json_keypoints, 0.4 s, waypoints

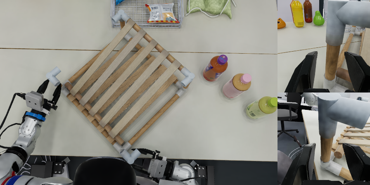R 98 -34 87, 30 95 -7, 95 -28 16, 39. L 337 238 98, 94 -33 -7, -33 -94 1, 40. Camera 75 -54 947, 26 0 -96, 1 -100 0
{"right": {"points": [62.7, -147.9, 95.3, 70.3, -25.2, 82.3, 126.2, -41.9, 91.9]}, "left": {"points": [223.7, 277.7, 106.5, 326.6, 209.8, 98.0, 346.4, 266.1, 97.2]}}

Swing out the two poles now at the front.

{"right": {"points": [68.1, -128.6, 94.2, 89.0, -10.1, 81.7, 119.1, -19.1, 86.6]}, "left": {"points": [248.0, 267.9, 100.2, 355.6, 214.1, 88.6, 365.4, 241.6, 88.4]}}
